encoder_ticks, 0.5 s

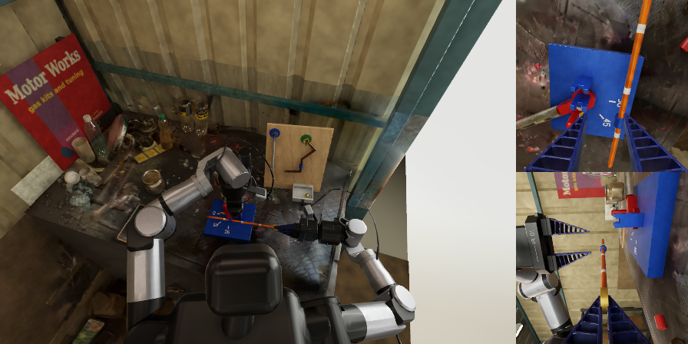R joints -16 -62 13 -93 -154 66 -95, 363 -144 108, 24 97 1, 1 1 -100, 8. L joints -117 35 -73 -64 106 97 125, 422 2 147, 4 -6 -100, -100 8 -4, 43. Camera -115 -40 1040, 63 -4 -78, -6 -100 0
1860,1348,2191,990,298,2803,962,8,713,2441,1219,1324,3254,3154,3466,43

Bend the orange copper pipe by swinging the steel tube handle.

1806,1344,2206,1047,304,2827,979,0,741,2431,1205,1453,3228,3098,3435,44
